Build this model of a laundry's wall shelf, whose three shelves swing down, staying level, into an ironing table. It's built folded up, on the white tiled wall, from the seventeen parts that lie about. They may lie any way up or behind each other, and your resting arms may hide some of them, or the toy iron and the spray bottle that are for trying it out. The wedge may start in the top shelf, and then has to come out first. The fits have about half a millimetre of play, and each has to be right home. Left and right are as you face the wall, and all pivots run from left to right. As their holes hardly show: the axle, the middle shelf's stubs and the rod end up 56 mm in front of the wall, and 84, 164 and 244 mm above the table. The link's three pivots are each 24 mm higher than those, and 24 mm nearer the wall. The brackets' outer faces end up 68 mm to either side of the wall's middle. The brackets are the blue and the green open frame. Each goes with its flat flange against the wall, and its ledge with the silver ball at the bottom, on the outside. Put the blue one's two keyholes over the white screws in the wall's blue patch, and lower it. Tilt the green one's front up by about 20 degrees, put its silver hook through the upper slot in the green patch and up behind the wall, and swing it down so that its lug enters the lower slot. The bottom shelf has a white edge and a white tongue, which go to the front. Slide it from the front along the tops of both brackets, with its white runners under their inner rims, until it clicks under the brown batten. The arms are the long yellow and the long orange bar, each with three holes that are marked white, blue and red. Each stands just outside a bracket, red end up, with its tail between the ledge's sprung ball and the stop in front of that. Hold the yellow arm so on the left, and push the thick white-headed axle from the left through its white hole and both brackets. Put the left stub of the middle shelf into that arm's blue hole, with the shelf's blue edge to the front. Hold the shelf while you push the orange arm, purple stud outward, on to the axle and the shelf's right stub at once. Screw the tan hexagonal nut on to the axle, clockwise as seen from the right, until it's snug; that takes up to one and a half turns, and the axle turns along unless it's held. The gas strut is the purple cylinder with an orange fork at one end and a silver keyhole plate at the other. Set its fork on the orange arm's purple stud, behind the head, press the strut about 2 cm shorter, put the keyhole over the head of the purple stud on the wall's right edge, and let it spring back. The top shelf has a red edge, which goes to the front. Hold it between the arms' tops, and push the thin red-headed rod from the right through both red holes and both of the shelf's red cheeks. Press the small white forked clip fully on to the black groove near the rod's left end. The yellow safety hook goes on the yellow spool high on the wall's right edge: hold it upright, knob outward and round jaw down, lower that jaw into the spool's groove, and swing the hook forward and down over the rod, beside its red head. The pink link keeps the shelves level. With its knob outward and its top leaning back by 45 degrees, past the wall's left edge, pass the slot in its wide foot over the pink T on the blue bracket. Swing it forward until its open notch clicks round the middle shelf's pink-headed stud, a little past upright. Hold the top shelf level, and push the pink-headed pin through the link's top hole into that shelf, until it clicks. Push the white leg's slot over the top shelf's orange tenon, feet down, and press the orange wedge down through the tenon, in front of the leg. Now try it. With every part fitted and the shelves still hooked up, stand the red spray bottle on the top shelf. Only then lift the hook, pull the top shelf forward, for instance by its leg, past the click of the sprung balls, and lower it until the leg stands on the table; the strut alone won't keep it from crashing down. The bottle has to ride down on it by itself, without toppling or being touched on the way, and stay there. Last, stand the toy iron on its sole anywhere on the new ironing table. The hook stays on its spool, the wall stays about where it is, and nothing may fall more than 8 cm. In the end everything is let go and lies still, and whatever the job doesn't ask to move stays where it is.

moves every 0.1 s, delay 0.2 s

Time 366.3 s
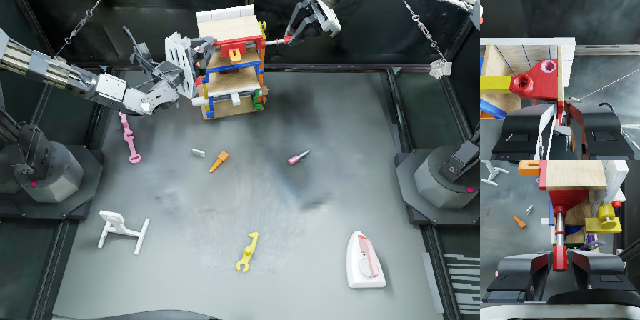C557 R528642425431571486519499402016 L487632415555498583501600502005

R491502498
R490501498
R489502498
R490502498
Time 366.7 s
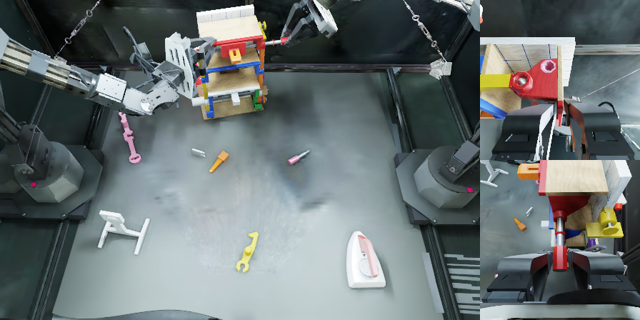C557 R526642424431571486519499402016 L487632415555498583501600502005

R490502498
R490503498
R491502499
R490503499
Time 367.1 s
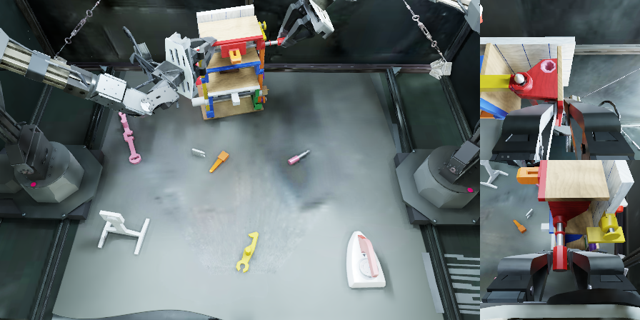C557 R524642424431571486519499402016 L487632415555498583501600502005

R489502498
R491502499
R494502499
R496503499
